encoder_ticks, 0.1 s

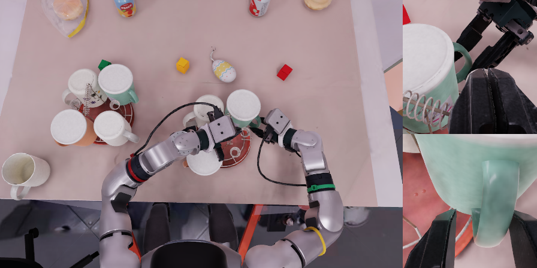R joints -48 -66 41 26 51 14 53, 370 -194 76, 50 65 -57, 79 -61 -1, 31. L joints -71 24 -38 -1 -55 51 -12, 325 -122 171, 30 -86 -41, -95 -32 -2, 2. Camera 137 -5 853, 26 -3 -97, -2 -100 2
1498,1296,2517,2340,2626,2207,2648,31,1242,2318,1613,2034,1425,2630,1910,2

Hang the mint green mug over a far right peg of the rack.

1508,1227,2494,2292,2660,2234,2669,32,1224,2334,1632,2028,1400,2667,1914,2
